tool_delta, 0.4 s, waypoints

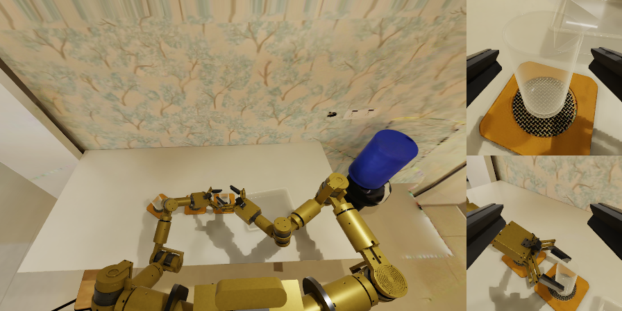R -67 929 501, -65 29 70, 74 0 68, 81. L -79 1192 607, 81 47 34, 38 0 -92, 87. Camera 1281, -2 78 62, 100 2 0

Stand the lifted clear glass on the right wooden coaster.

R499497500500499500501 L510500476500500500501
